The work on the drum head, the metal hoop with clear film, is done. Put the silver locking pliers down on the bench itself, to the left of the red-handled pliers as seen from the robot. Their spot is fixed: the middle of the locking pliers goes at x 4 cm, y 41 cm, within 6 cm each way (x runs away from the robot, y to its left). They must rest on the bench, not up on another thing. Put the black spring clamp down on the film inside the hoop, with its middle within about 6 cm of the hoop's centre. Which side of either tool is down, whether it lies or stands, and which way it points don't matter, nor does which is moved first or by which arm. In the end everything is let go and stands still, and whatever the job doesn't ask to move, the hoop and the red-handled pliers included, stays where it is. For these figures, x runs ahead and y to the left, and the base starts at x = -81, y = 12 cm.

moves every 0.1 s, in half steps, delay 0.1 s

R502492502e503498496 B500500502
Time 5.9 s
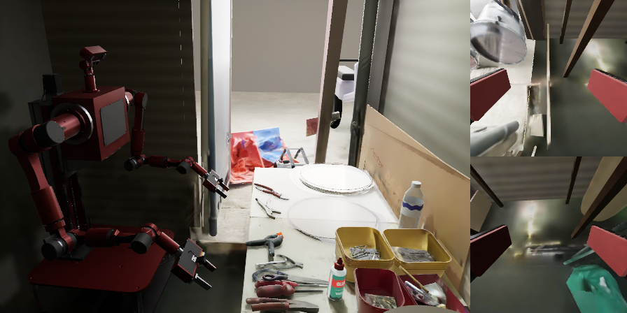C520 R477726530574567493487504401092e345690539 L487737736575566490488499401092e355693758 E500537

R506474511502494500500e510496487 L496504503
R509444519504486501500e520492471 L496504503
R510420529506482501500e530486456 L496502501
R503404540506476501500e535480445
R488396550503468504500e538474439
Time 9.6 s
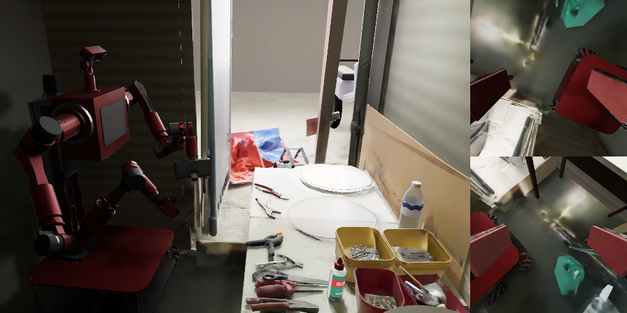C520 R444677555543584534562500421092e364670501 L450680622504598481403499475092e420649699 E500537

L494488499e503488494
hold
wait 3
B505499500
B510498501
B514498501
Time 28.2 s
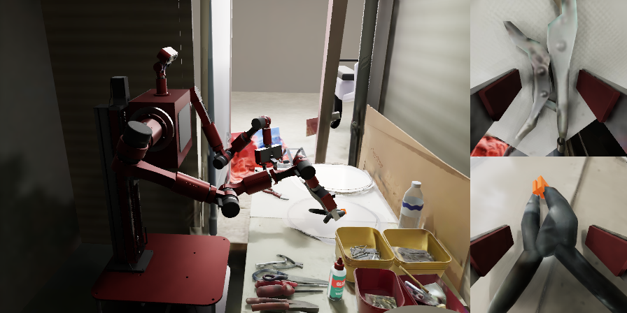C520 R602689589553584514525500403086e492651555 L547693701511598486421500439065e488675729 E500537

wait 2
R500488502 L500488500
R500476500 L500476500
R500472500 L500472500
R500472500 L500472500
R500472500 L500472500
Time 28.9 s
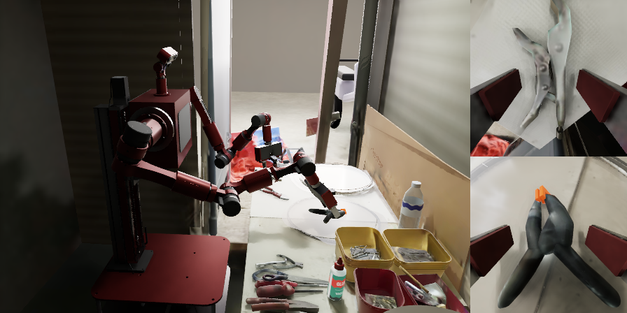C520 R602685589552584514525500403086e493650556 L547688701511599487421500439065e490673728 E500537

R500472500 L502472500
R500476500e501490516 L502476500
R494478498e495496516 L498476500
R486478499 L496472502
R486476497 L498472504
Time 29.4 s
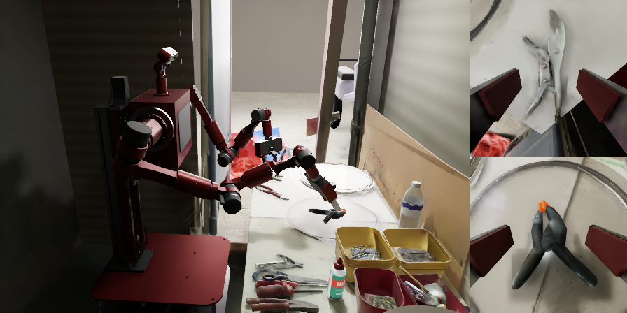C520 R601677588553584514525500403086e493648558 L547681701511599487421500439065e494670727 E500537

R486476497 L498472504
R486478497 L498472502
R488480497 L498474502
R494488498 L498486502
Le503496510
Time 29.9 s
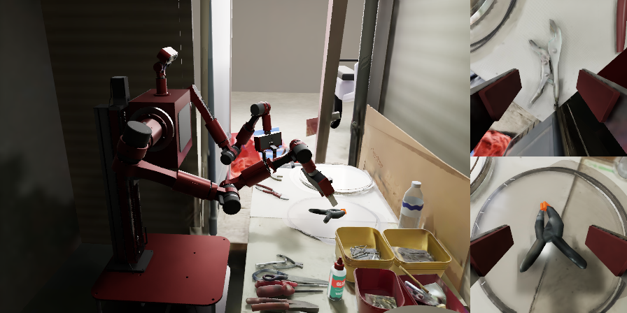C520 R598672588553584514525500403086e493649558 L546675702511598486421500439065e497667725 E500537

Le503498510
hold
hold
hold
hold
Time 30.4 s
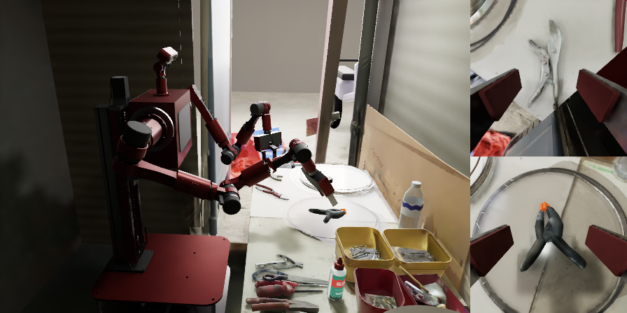C520 R598672588553584514525500403086e493649558 L546675702511598486421500438065e497667726 E500537

hold
hold
hold
hold
hold
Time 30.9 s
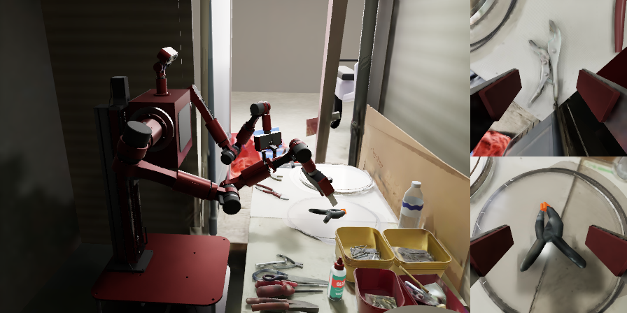C520 R598672588553584514525500403086e493649558 L546675702511598486421500438065e497667726 E500537

hold
hold
hold
hold
hold
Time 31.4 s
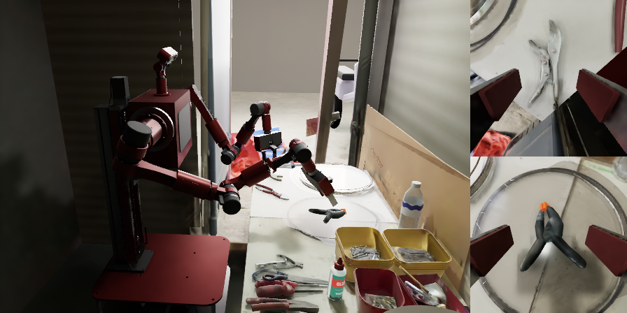C520 R598672588553584514525500403086e493649558 L546675702511598486421500438065e497667726 E500537

done
